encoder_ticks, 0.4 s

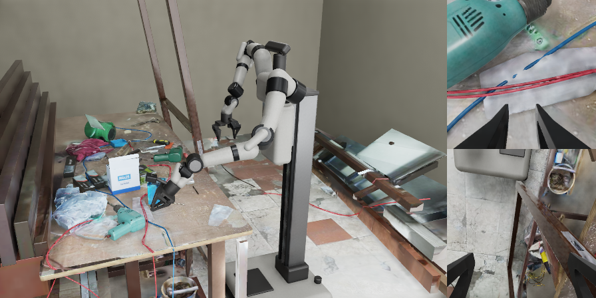R joints -78 97 -117 -149 -19 38 -48, 157 -215 135, -1 0 -100, 99 12 -1, 89. L joints -30 25 -26 -68 38 35 0, 633 216 40, 67 -15 -72, -23 -97 -1, 26. Camera 897 1687 820, -33 -88 -34, -93 36 0
1160,3150,718,351,1826,2479,1505,89,1710,2330,1752,1276,2482,2444,2043,26

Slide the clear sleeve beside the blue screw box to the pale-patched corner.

1160,3150,718,351,1826,2479,1505,89,1711,2315,1765,1286,2470,2444,2044,25
